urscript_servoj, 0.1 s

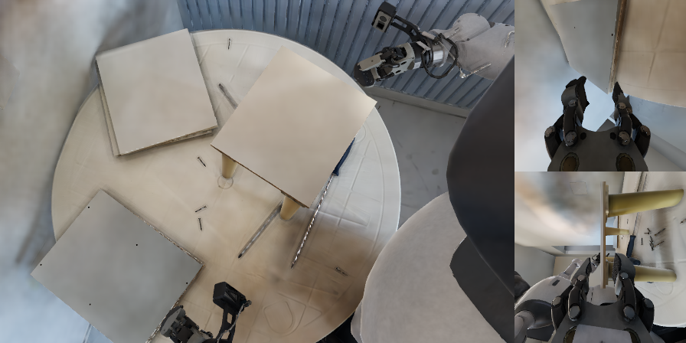R joints -81 -38 65 -55 64 -39 77, 359 -327 155, 51 86 0, 1 0 -100, 39. L joints 20 -23 43 -123 98 32 -59, 287 315 104, 71 9 -70, -70 -8 -71, 45. Camera 216 163 1075, 17 -18 -97, -74 -67 0
servoj([-1.4168, -0.6704, 1.1377, -0.9556, 1.1256, -0.6827, 1.3376]) # right
rq_move(173) # right
servoj([0.3539, -0.4060, 0.7548, -2.1416, 1.7149, 0.5646, -1.0265]) # left
rq_move(161) # left

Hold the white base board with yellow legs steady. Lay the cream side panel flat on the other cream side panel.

rq_move(171) # right
servoj([0.3505, -0.4046, 0.7522, -2.1465, 1.7185, 0.5667, -1.0277]) # left
